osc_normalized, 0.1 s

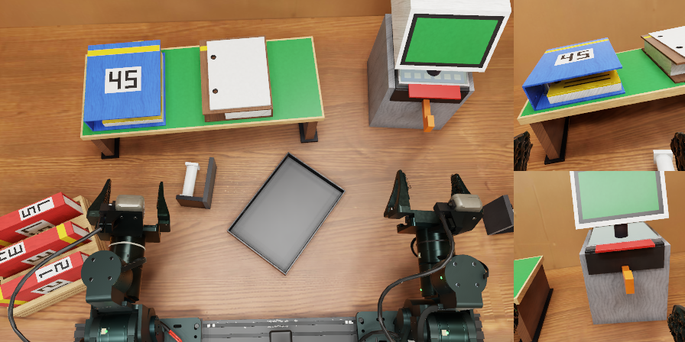R 242 -263 216, 100 -6 1, -6 -99 -11, 97. L 253 248 194, 99 -2 -12, -4 -98 -17, 87. Camera 16 22 931, 34 1 -94, -3 -100 -2

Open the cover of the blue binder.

[0.000, 0.000, 0.000, 0.000, 0.000, 0.000, -0.99, 0.055, 0.019, -0.006, 0.198, 0.014, -0.016, -0.42]
